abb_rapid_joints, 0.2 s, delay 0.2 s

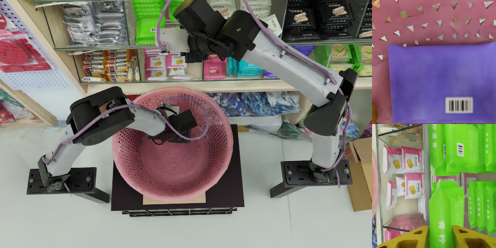R joints 57 113 123 -60 13 -45, 308 1 294, 53 39 -75, 82 -1 57, 16. L joints -67 131 66 -16 -15 -60, 186 62 -100, 29 -3 -96, -11 -99 0, 93. Camera -173 -3 979, 34 1 -94, -3 -100 -2
T_ROB_R: MoveAbsJ [56.8,113.2,122.9,-60.3,13.4,-44.9], vmax, fine, tool0;
T_ROB_R: g_MoveTo 15.9;
T_ROB_L: MoveAbsJ [-67.2,131.3,65.8,-16.2,-14.9,-60.1], vmax, fine, tool0;
T_ROB_L: g_MoveTo 93.4;

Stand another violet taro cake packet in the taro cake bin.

T_ROB_R: MoveAbsJ [56.2,113.6,122.2,-59.1,12.0,-45.3], vmax, fine, tool0;
T_ROB_R: g_MoveTo 14.9;
T_ROB_L: MoveAbsJ [-66.6,132.6,67.8,-15.8,-14.9,-60.0], vmax, fine, tool0;
T_ROB_L: g_MoveTo 93.7;
